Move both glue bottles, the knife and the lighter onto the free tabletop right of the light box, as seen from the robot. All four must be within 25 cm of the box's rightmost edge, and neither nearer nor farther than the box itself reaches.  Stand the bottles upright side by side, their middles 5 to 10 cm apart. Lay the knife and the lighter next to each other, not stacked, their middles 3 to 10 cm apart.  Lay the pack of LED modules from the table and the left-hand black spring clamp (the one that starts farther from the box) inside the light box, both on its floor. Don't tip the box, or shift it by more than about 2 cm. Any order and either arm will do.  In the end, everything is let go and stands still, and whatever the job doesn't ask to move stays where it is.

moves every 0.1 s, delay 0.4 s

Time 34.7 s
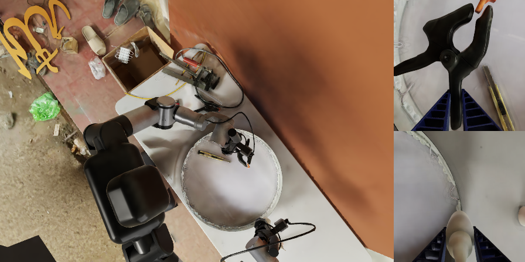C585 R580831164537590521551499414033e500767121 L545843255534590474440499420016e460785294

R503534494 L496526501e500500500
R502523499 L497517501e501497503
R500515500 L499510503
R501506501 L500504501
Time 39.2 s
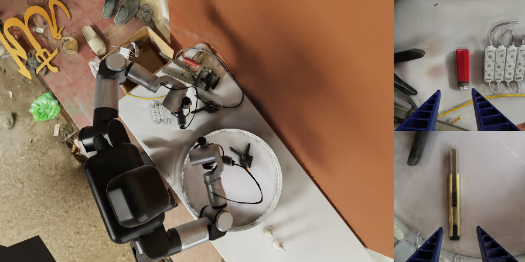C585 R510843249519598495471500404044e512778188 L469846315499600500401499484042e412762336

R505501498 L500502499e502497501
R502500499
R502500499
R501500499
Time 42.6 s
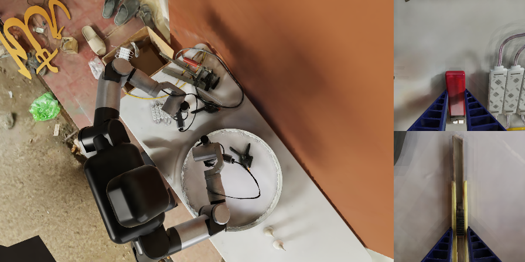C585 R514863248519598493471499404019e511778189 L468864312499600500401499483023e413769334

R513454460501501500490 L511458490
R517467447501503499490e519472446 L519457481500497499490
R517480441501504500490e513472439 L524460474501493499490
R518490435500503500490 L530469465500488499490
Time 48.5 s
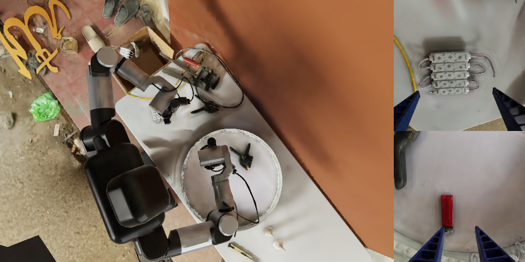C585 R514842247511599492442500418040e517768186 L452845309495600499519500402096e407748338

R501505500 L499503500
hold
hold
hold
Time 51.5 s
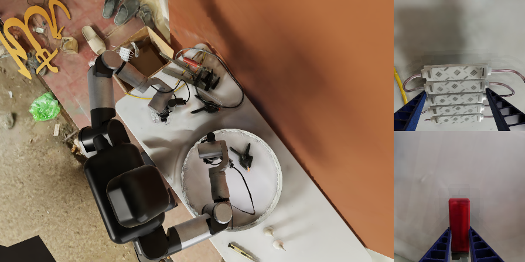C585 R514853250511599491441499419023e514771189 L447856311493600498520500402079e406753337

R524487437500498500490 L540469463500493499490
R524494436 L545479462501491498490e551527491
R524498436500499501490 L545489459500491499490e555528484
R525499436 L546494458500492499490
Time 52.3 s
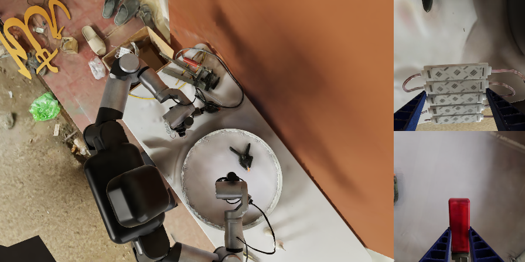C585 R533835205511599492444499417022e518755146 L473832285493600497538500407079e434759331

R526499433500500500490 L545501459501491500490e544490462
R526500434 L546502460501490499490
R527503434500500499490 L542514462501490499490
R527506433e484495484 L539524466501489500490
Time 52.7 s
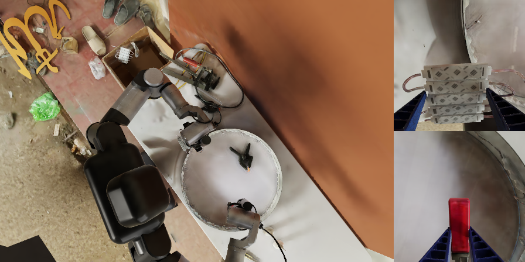C585 R543836178511599493447499415022e510747128 L491832266494600496549500413079e455764317

R523522440e491510491 L527537475500494501490
R520536449500501500490 L520544484
R510546468 L509545494
R506548480 L503541497
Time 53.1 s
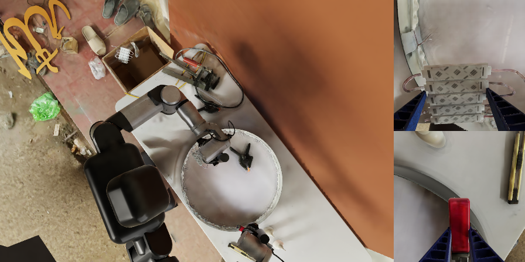C585 R554837151512599493449500414022e503743119 L508838250494600496560501420079e468764300

R501542492 L501533501
R500533495 L499526500
R501521498 L500517501
R500513498 L500511501
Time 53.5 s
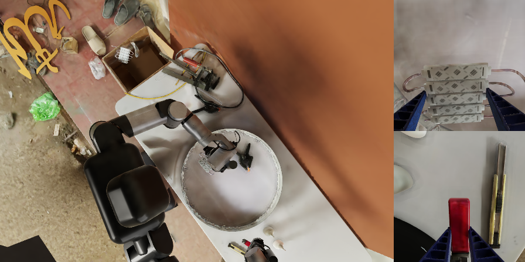C585 R560854137512599494449501414022e502750118 L513855245494600496561500421079e471771289

R501505498 L501505500
R500502499 L500501500
hold
hold
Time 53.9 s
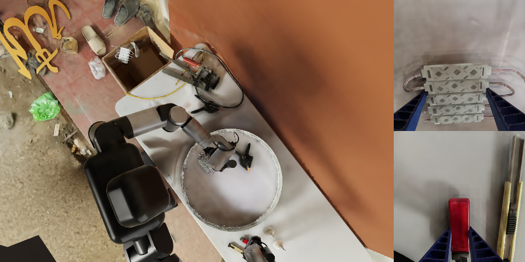C585 R560864136512599494449500414022e503758121 L513863245494600496562501421079e470775286

hold
R500500500500500500522 L500500500500500499519
R500499500500500500522 L500500500500500499519
R500494500500500500518 L500494500500500500517
R500488500 L500489500
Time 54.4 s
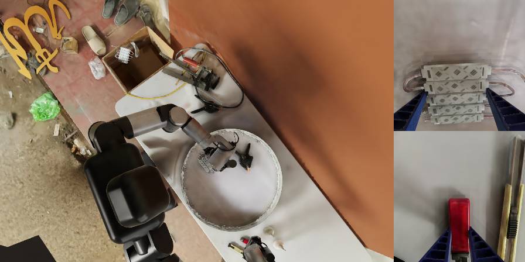C585 R560864136512599493448500414022e504758121 L513863245494600496562501421079e470775286

R500473500 L502475500
R501461501 L502464500
R503454501 L503457500
R502454502 L502457499
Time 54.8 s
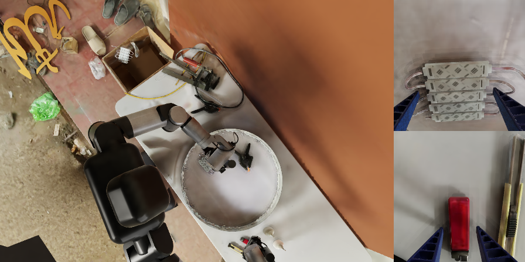C585 R559863136511599493449500414043e503757121 L513862245494600496562501421097e470774287

R501461502 L503464499
R501469502 L502470499
R500480501 L501480500
R501486501 L502487500
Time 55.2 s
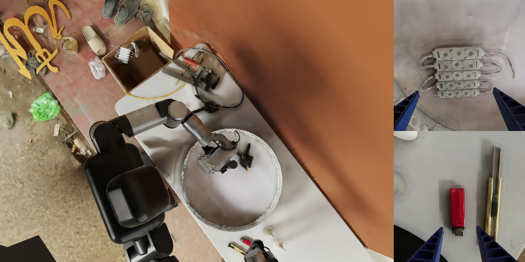C585 R559846136511599493448500414043e502747117 L513846245494600496562501421097e471768291

R500493501 L501494500
R501496501 L501497500e502492501
R501498501 Le501493501
L502499502
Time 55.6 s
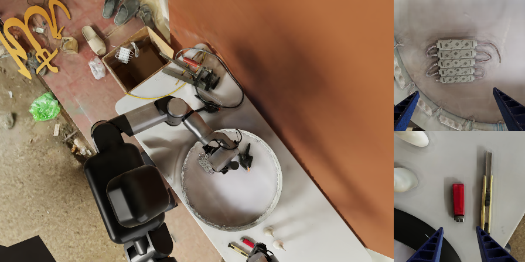C585 R559838136511599493448500414043e500742116 L513838245494600496562501421097e472764292

hold
hold
hold
hold
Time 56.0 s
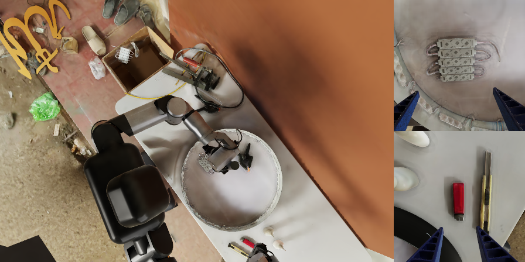C585 R560837136511599493449500414043e500741116 L513837245494600496562501421097e472762292

hold
hold
hold
hold
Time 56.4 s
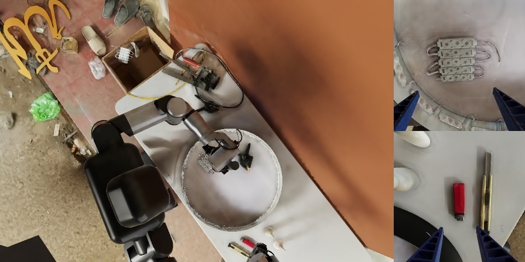C585 R560836136511599493449500414043e500741116 L513837245494600496562501421097e473762292

hold
hold
hold
hold
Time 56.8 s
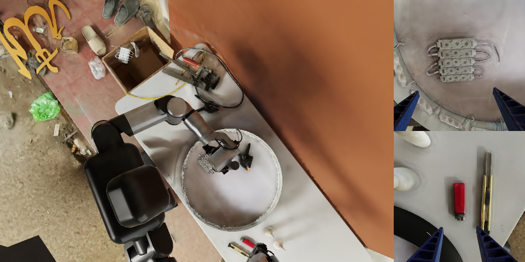C585 R560836136511599493449500414043e500741116 L513837245494600496562501421097e473762292

hold
hold
hold
hold
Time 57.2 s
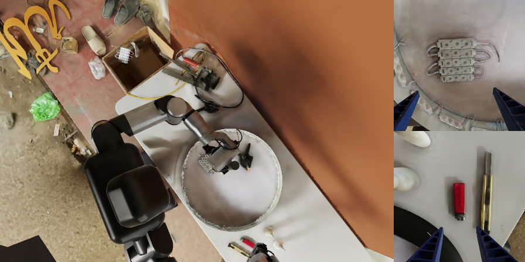C585 R560836136511599493449500414043e500741116 L513837245494600496562501421097e473762292

done
